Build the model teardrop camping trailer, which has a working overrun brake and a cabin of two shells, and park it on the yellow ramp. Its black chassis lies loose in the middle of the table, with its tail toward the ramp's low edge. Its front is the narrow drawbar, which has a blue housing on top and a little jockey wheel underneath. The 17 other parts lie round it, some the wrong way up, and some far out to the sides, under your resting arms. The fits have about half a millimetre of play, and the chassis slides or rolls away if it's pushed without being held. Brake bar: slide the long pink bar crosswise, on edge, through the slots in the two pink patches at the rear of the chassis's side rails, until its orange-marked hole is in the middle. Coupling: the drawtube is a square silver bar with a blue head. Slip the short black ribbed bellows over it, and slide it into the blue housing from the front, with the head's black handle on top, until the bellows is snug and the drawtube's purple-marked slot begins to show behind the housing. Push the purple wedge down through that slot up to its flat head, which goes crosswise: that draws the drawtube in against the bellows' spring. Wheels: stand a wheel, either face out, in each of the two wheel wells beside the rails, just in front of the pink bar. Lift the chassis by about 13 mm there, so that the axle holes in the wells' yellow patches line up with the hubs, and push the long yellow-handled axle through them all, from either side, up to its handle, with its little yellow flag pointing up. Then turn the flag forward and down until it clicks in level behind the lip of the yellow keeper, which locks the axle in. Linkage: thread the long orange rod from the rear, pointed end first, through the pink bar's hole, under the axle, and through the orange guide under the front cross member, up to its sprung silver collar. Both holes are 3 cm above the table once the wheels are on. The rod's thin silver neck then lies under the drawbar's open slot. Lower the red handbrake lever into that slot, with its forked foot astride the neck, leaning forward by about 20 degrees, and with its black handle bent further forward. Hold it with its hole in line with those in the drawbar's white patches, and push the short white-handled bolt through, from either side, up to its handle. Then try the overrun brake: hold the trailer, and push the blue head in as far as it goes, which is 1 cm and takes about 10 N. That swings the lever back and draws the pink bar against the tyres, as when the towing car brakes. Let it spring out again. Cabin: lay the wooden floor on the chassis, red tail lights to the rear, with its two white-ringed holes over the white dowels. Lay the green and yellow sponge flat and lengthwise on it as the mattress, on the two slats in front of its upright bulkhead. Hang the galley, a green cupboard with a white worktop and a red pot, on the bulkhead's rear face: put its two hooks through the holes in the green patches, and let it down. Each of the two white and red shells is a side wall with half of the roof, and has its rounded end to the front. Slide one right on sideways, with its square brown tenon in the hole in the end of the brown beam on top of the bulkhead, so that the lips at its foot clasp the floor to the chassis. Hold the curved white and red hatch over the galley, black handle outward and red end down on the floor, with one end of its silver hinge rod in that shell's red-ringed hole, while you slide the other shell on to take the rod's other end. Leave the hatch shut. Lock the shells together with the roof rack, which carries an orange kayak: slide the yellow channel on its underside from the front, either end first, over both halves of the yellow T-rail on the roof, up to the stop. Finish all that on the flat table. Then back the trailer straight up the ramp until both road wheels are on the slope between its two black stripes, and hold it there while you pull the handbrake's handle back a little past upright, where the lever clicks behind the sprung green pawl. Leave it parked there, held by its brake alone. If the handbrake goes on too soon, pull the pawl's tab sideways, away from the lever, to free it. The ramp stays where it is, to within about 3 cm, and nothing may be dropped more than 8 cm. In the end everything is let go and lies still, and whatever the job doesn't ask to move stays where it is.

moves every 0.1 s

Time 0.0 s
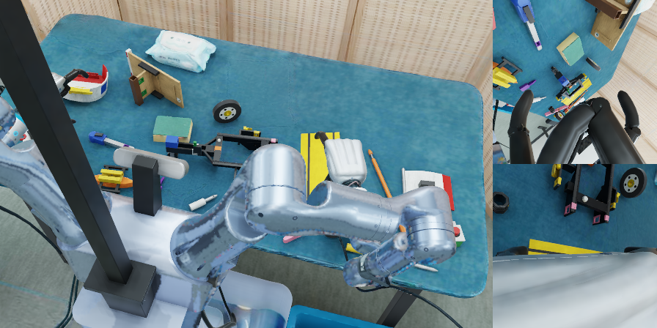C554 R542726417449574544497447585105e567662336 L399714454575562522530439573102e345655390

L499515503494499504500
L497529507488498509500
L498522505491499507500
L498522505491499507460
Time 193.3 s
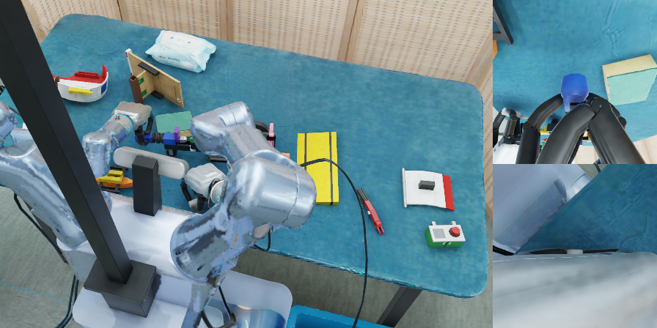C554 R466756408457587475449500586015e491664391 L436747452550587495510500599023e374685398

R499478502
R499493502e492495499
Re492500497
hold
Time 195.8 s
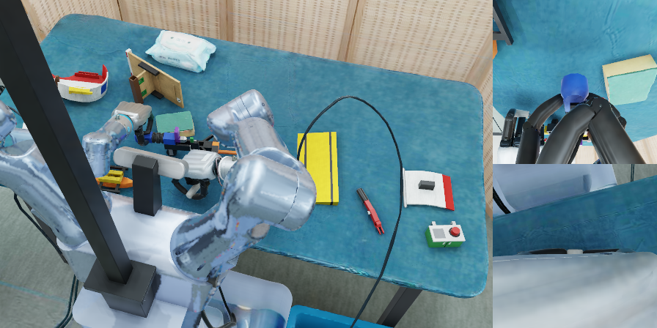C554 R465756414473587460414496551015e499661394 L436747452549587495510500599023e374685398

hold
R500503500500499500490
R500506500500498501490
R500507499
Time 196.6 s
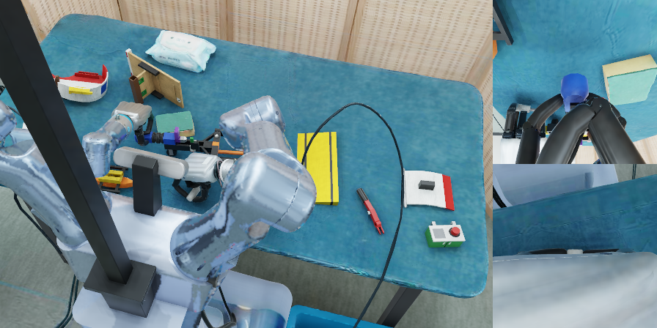C554 R465760414472587459413495548015e505664394 L436747452549587495510500599023e374685398

R500507500
R500507499500499500490
R500506499e513504499
R500504499e512501500
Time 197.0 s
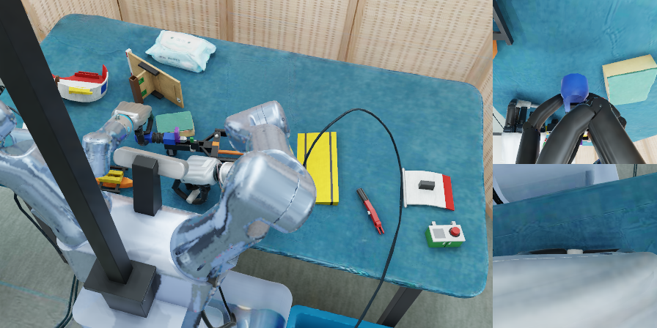C554 R465762414473587459412495547015e507666393 L436747452549587495510500599023e374685398

hold
R500500500
hold
hold
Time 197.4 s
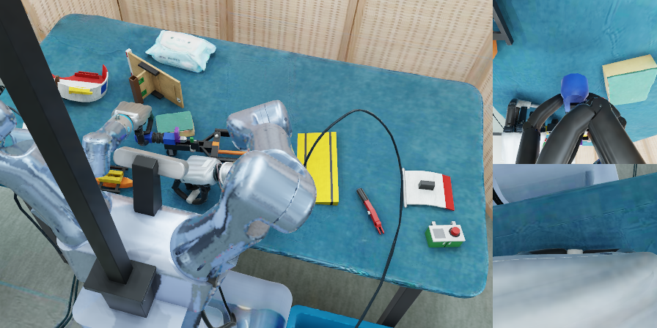C554 R465762414473587459412495548015e508665393 L436747452549587495510500599023e374685398

hold
hold
L500500500500500500518
L500500500500500500518
L500500500500500500515
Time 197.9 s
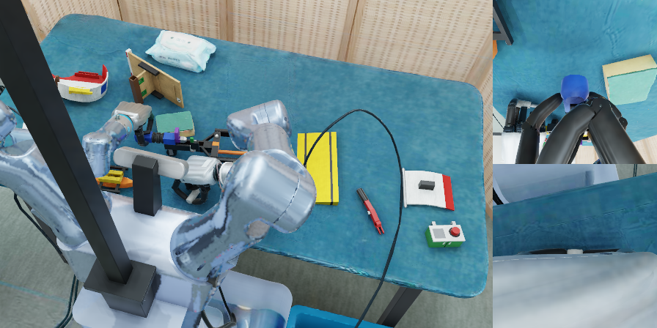C554 R465762414473587459412495548015e508665393 L436747452550587495510500599029e374685398

L500500500500500500505
hold
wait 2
L497494500
L495489500
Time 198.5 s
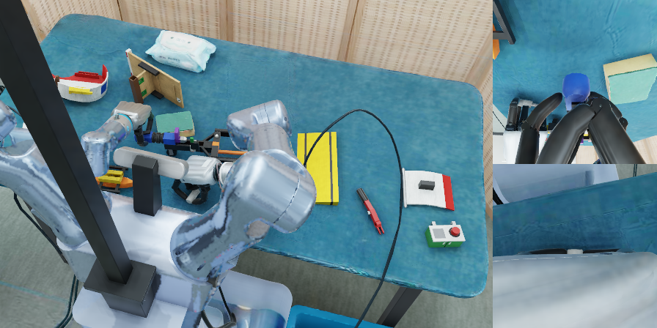C554 R465762414473587459412495548015e508665393 L436746451549587494511500599030e373684399

L491479502
L488474502
Re509499500 L497473502505506501500
Re511499500 L507475500508512503500
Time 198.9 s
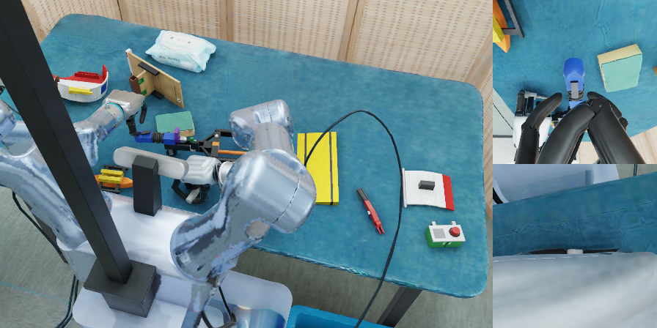C554 R464762414473587459412495548015e509665394 L433737452548588495516497599030e369680400

L514482497509516505500
L514486498510516505500
L514491497510516505500
L513493497510516504500
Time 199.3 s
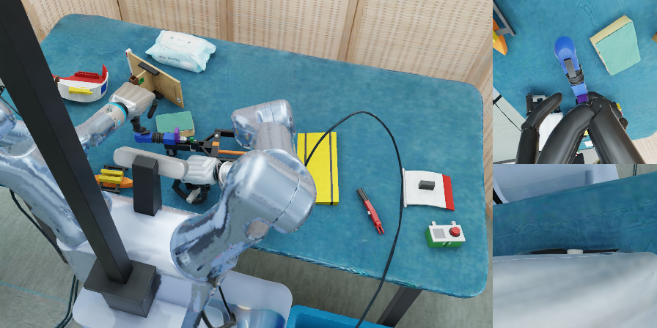C554 R465762414473587459412495548015e510665394 L439731451541591498538485591030e367677402

L513495496510516505500
Re509500500 L511497496510516505500
Re509500500 L512498495510516505500
L511499495510516505500
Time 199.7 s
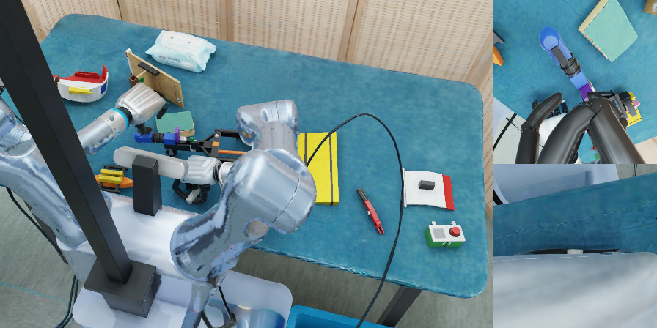C554 R465762414473587459412495548015e512664394 L444730449535594502558477578030e364673403

R500500501500500501519 L512500494510516505500
R500500501500500501519 L511501493510516505500
R502495502500500500514 L511502491510516505500
R503489504 L510502491510516505500
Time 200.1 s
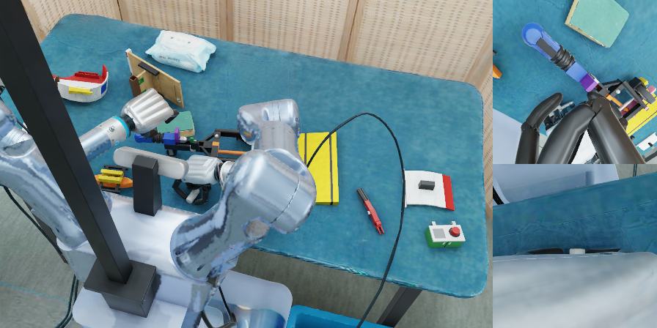C554 R465762414473587459412495548022e513663394 L449731446529595508575472560030e363671405

R504479508 L510503489510517505500
R504472510 L510504488511517505500
R510468505 L509505487510516505500
R515467499 L509505487510515505500
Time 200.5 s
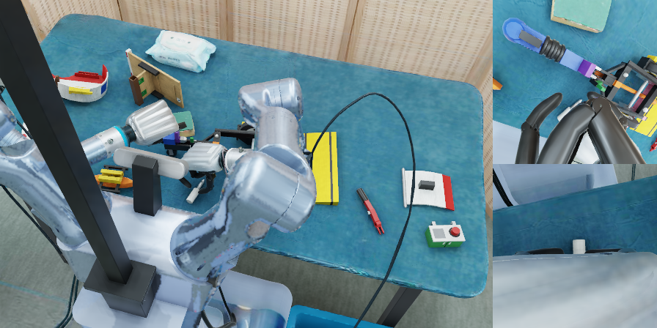C554 R469751416473587459412495548022e513654398 L452732441526595515588470537030e363669407

R512479497 L506503492506510504500
R511479497 L505503492505508503500
R515473495 L505503491506510503500e501500501
R518469497 L506505488506511503500
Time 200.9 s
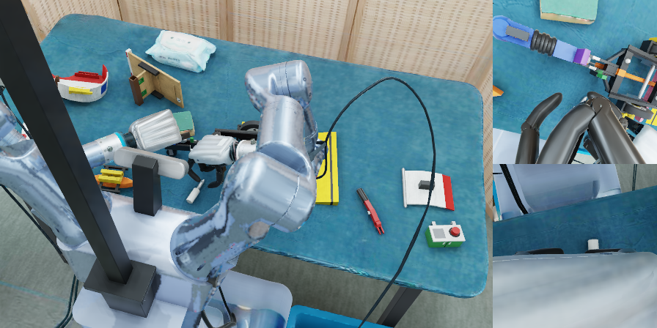C554 R475743415473587459412495548022e516646399 L454734438524595519593472524030e364668408

R518469496 L505506488507510503500
R518468494 L505506488507510503500
R519467495 L506505487506511503500
R512478497 L505503492504507502500
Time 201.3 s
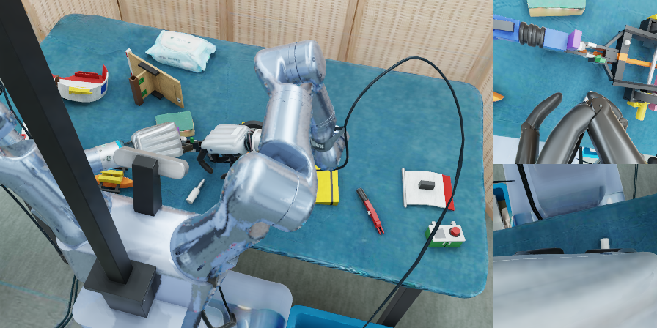C554 R483730412473587459412495548022e520636399 L457736433523594525597475507030e366668409

R503491499 L505506489506509503500
R498498499 L507509483508513504500
R498499500 L508511478509516505500
R498498500 L508512477510517505500
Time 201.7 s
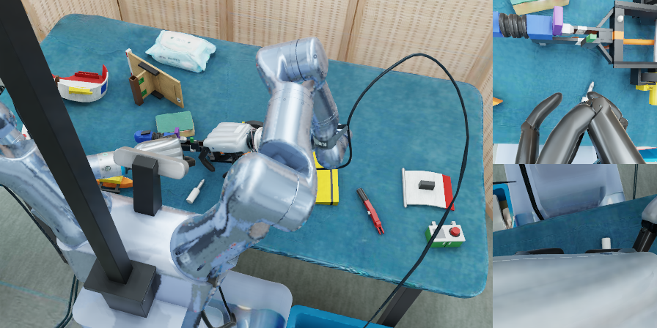C554 R484729412473587459412495548022e520634399 L459740426522592531597481487030e368668411

R498498500 L507514476510517505500
L507515476510516504500
Re495504501 L507516476509515504500
Re494504501 L507515478508514504500
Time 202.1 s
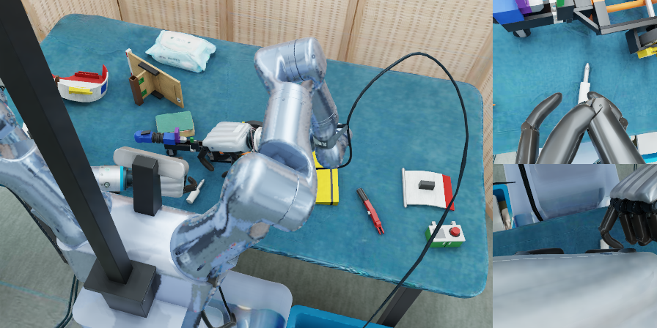C554 R483729412472587459412494548022e519635399 L461746417524589538593490464030e373671412

L505512484506511503500
L503511489505508502500
L503511491504506502500
L503510491503505501500
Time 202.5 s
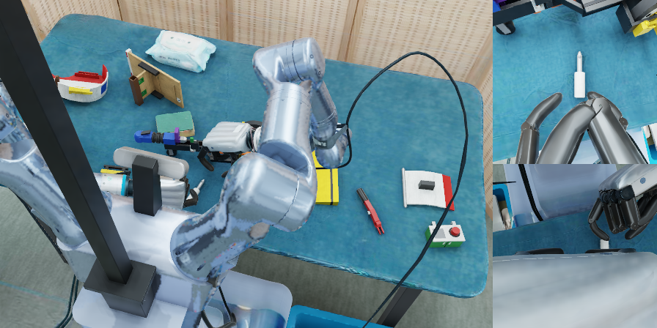C554 R483729412472587459412495548022e519635399 L463750413525587542589496454030e376673413

L502508493502504501500
L502506494501503501500
L502505495501503501500
L502506494502503501500
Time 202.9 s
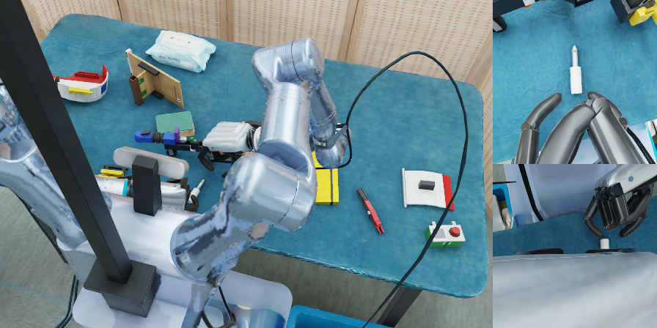C554 R483729412472587459412495548022e518635400 L463753411526587542587498451030e378674413

Re494504501 L502506495502503501500
Re494504501 L501506495501503500500
L501503497
L501500498
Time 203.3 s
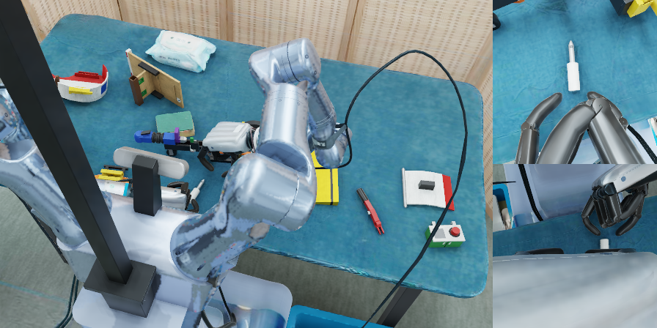C554 R483729412472587459412494548022e517636400 L463755409526586543586499448030e379675412

hold
hold
hold
hold
hold
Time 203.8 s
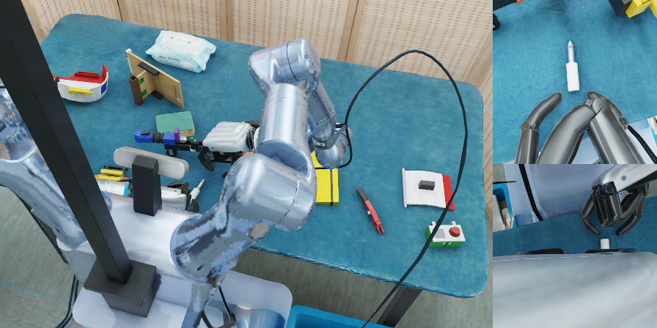C554 R483729412472587459412495548022e517636400 L464755409527586543585499448030e379676412

hold
L502508504500496501500
L504516508500492501500
L503518509500493501500
L502514508500496500500
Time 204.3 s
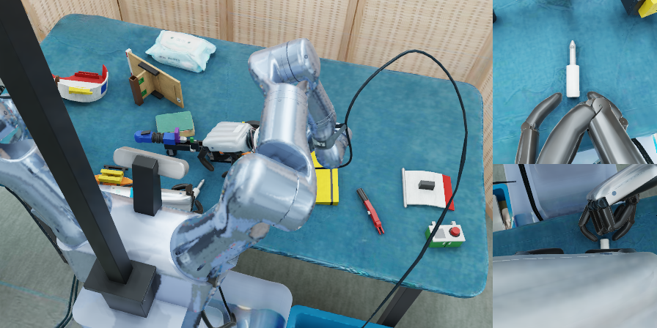C554 R483729412472587459412495548022e517636400 L465760411523586545589500454030e380680409

L501509506
L501505504
L501504503500500500489
L500504502500500500489
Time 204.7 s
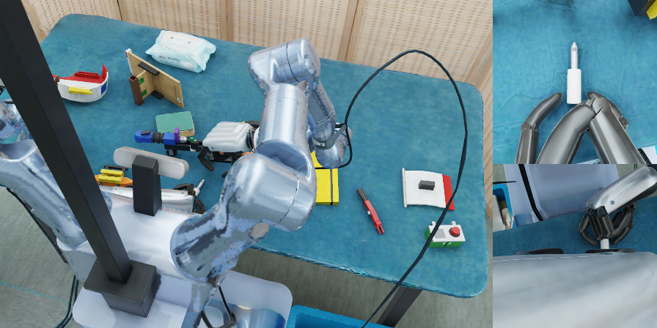C554 R483729412472587459412495548022e517636400 L466762413523586545589500455028e382681407

L500503502500500500495
L500503502
L500502501500500500477
L500502500500500501477
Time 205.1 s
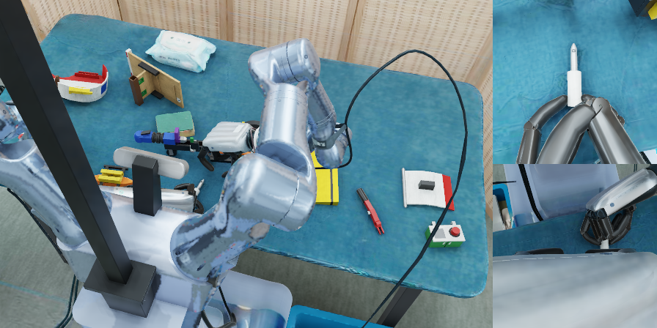C554 R483729412472587459412495548022e517636400 L466762413523586545589500455014e383682407

L499502500500500501489
L499502501500500500489
L499502502500500500489
L499496500
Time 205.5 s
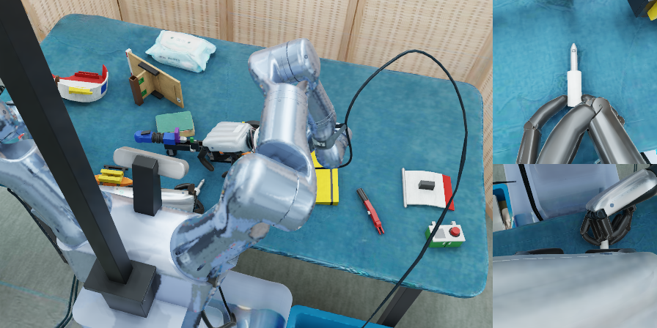C554 R483729412472587459412495548022e517636400 L466762413523586545589500455014e382681408

L499490500
L500477501
L500467502
L500478502
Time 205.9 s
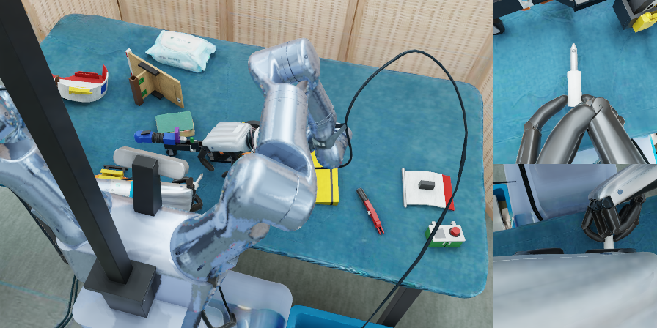C554 R483729412472587459412495548022e517636400 L466754413523586545589500455014e379676411

L500493503
hold
L501499502
L501499501
L500499501
hold
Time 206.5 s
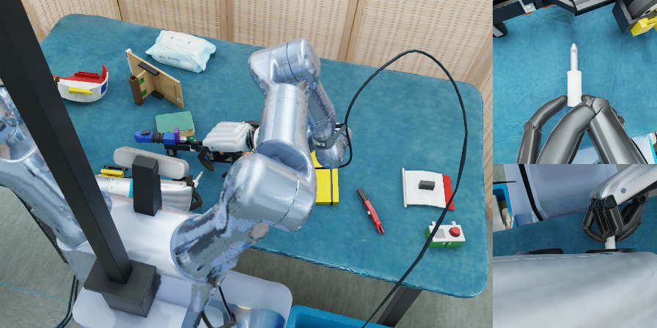C554 R483729412472587459412495548022e517636400 L466753413523586545589500455014e378675412

hold
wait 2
R510498508499508499500
R519496515498516497500
R525498518497520496510
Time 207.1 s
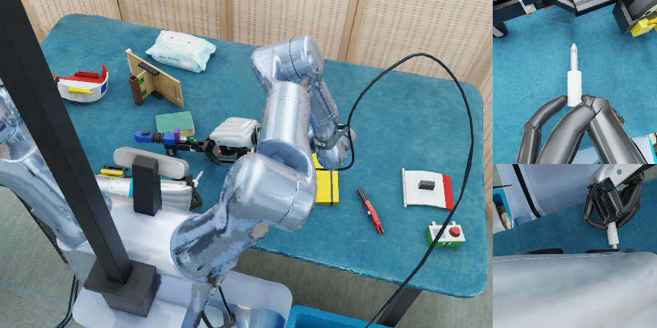C554 R488728416469587462420497560024e518633399 L466753413523586545589500455014e378675412

R525500517497519496510
R526502516497519496507
R527503515497520496500
R528504514497520496500
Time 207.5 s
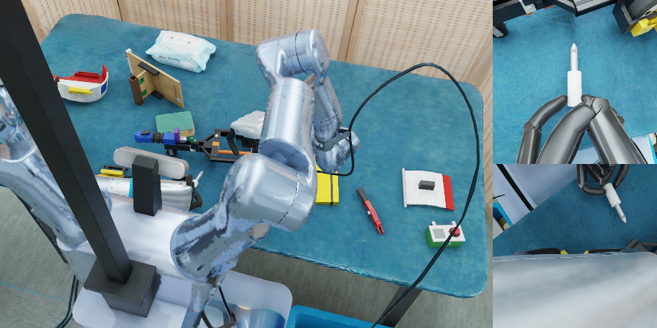C554 R499729423464587468439504579030e520630399 L466753413523586545589500455014e378675412

R529504513497520496500e497497500
R529505511496520497500e496498500
R530506510496519496500
R531507508497519496500
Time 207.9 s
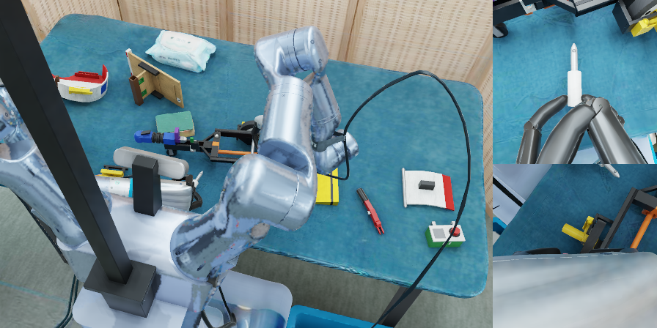C554 R511731428460588474464511593030e519629399 L466753413523586545589500455014e378675412

R531506508497519496500
R531507505496520497500
R531507505497520496500
R531508503497519496500
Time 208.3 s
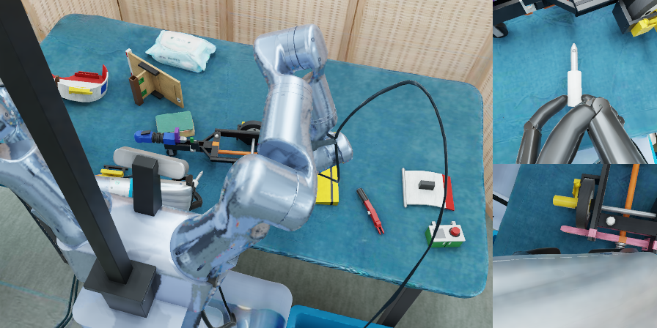C554 R524733431459589482492516598030e518628399 L466753413523586545589500455014e378675412

R531508502496519497500
R531509500496520497500
R531508500497519496500e488504502
R530509498497519496500e486506502
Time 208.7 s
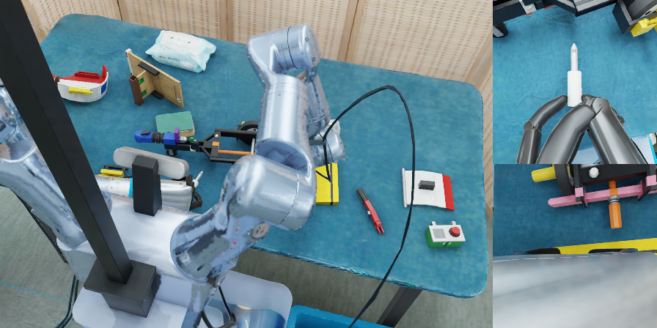C554 R537737431459591490520520596030e516628399 L466753413523586545589500455014e378675412

R531509496496519496500
R531509495496519497500
R530509494497519497500
R529509493497520496500e484510502
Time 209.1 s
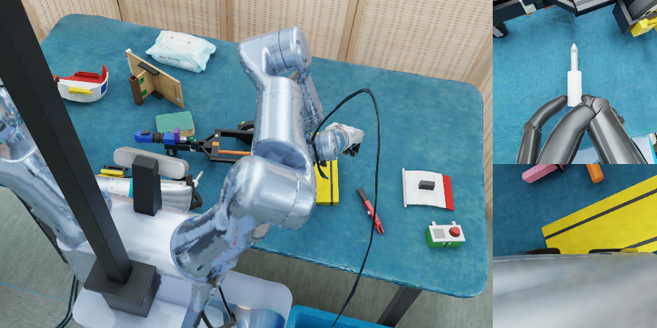C554 R550740429462592497547522585030e512630400 L466753413523586545589500455014e378675412

R527510492497520496500e481511502
R527510491496519496500
R527510489496519497500
R526510488497519497500
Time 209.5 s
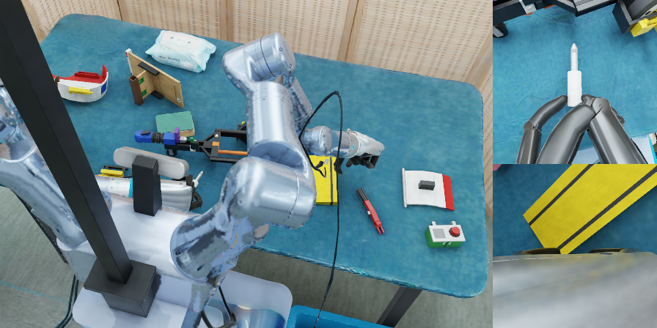C554 R561744425467594503570523568030e505635400 L466753413523586545589500455014e378675412

R525511487497519496500e478523498
R522512487496518497500e475528496
R518510488496515497500
R514508490497511498500
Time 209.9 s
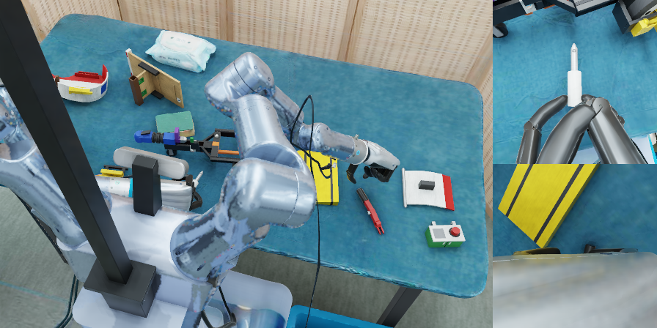C554 R570748421472596506585522548030e497645399 L466753413523586545589500455014e378675412

R510508492498509498500
R509507493499508499500
R506507494499506499500
R506505495499505499500
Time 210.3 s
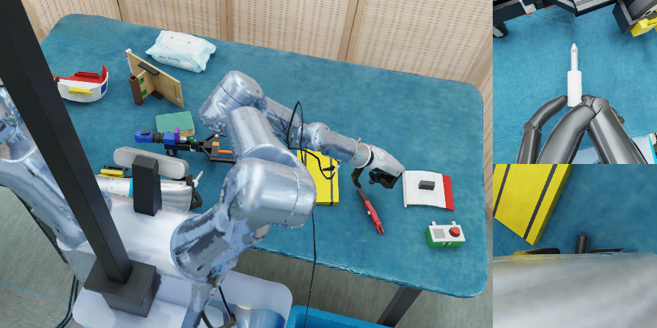C554 R573750419475596508590520539030e493653396 L466753413523586545589500455014e378675412

R504506494498504499500
R505505495498504499500
R504505495498504500500
R504504495499504500500
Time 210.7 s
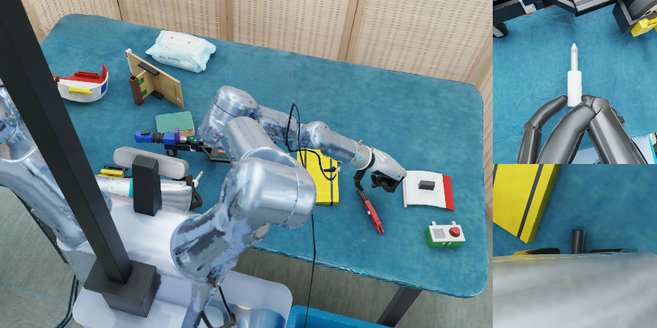C554 R575752418476597508592520534030e491659393 L466753413523586545589500455014e378675412

R503503496
R501502497
R500501498
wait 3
R498510499
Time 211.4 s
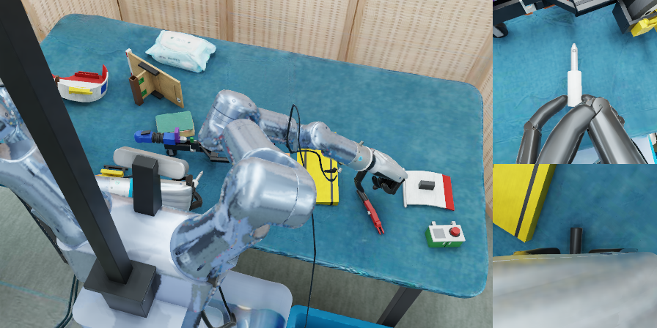C554 R575753417476597508592520532030e491661392 L466753413523586545589500455014e378675412

R496519500
R495520499
R497514499
R499509499
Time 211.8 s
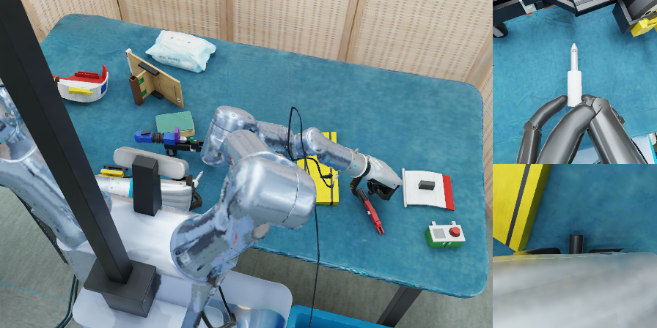C554 R574759417476597509593520532030e491667390 L466753413523586545589500455014e378675412

R499507499
R499505499498499500487
R499504499499499500487
R499504499499500500495
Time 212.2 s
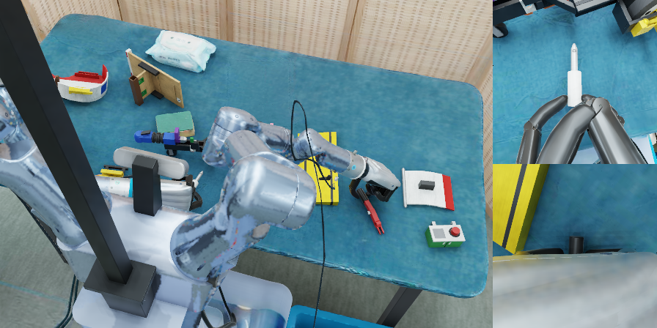C554 R573761417476597508593520532023e492667390 L466753413523586545589500455014e378675412

R499504499
R500504500
R500504500
R500503499500499500479
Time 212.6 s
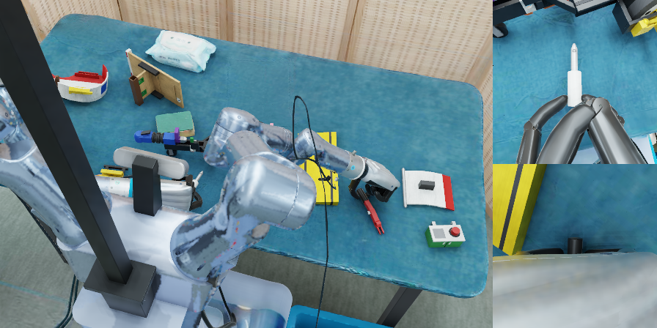C554 R573762418476597508593520532018e493668390 L466753413523586545589500455014e378675412

R499502499500499500479
R500501499500500500491
R499501499499500500491
R499501499499500500491
